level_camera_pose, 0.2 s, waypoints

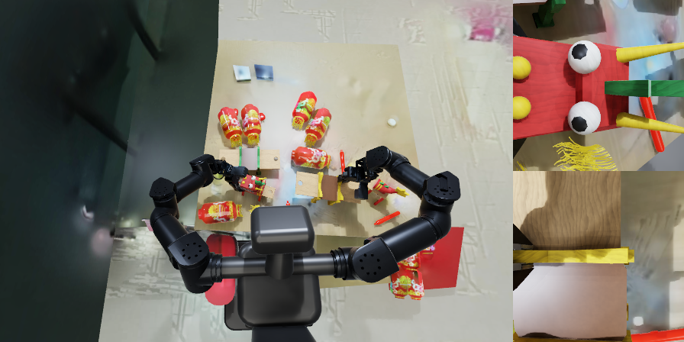R 412 1172 353, -30 95 4, -95 -30 11, 12. L -71 1254 359, 58 79 -20, -32 -1 -95, 76. Camera 1326, -1 95 32, 100 1 0
R603793338470595504405470511012 L482813340558579480468499405076

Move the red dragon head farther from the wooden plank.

R603793338470595503405470511000 L482812340558579480468500405035
